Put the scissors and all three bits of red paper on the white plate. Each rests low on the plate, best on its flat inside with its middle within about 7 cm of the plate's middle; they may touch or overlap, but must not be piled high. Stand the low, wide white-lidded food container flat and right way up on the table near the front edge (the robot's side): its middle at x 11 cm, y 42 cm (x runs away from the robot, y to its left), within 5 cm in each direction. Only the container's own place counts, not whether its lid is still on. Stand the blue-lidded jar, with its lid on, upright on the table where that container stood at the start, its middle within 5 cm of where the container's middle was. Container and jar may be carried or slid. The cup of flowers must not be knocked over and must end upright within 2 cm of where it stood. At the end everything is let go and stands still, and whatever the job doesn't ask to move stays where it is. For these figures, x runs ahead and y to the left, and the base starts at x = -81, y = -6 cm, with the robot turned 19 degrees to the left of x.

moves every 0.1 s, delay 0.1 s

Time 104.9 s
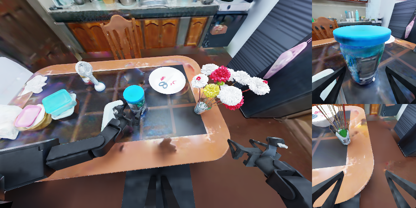C560 R601611267501562579600500499100e591568153 L473612312539522590592500460098e389574247

L503499513
L504498515
L504497512
L503498510
L503498510501500500500
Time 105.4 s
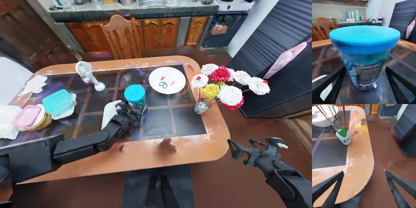C560 R601611267501562579600500499100e591568153 L474613316539522590592500460098e391575250

L503498510
L503498510
L502497507
L501497505
L500497503e501501498
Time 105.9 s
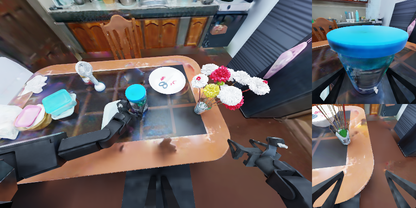C560 R601611267501562579600500499100e591568153 L475613318539521590592501460098e392576252

L500497503e501501498
L499498502
hold
L500501498
L500501498
